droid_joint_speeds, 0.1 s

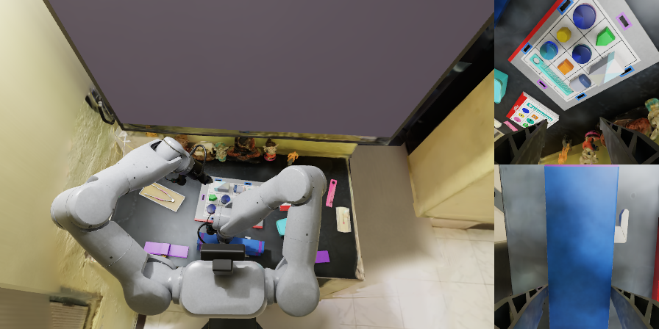R joints 33 -85 -43 -126 124 34 -12, 204 24 84, -3 9 -100, 99 -11 -4, 47. L joints -58 -60 68 -105 57 -34 28, 413 85 248, 10 -46 -88, 73 63 -25, 43. Camera -88 -43 1285, 48 -2 -88, 1 -100 2

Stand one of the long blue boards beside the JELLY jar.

[0.06, 1.48, -0.62, -0.12, -0.35, -0.61, 0.50, 0.57, 0.00, 0.00, 0.00, 0.00, 0.00, 0.00, 0.00, 0.48]
